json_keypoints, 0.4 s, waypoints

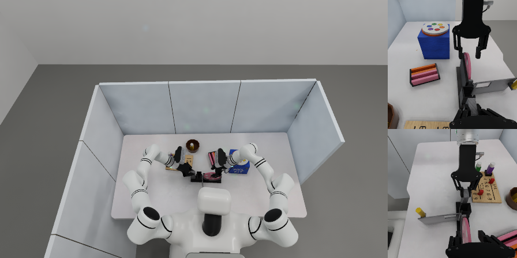R 375 -37 127, 2 50 -86, 100 -3 0, 40. L 388 88 88, -2 -65 -76, -100 3 0, 16. Camera -181 45 1381, 57 3 -82, 2 -100 -2
{"right": {"points": [373.2, -97.2, 230.8, 345.2, -35.7, 127.1, 405.7, -37.7, 127.3]}, "left": {"points": [389.9, 166.4, 178.9, 369.8, 88.6, 88.0, 405.8, 87.5, 88.1]}}

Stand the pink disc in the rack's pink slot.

{"right": {"points": [373.2, -97.6, 216.5, 344.6, -36.1, 112.8, 406.1, -38.3, 112.8]}, "left": {"points": [389.8, 166.2, 179.0, 377.8, 88.4, 88.0, 397.8, 87.8, 88.1]}}
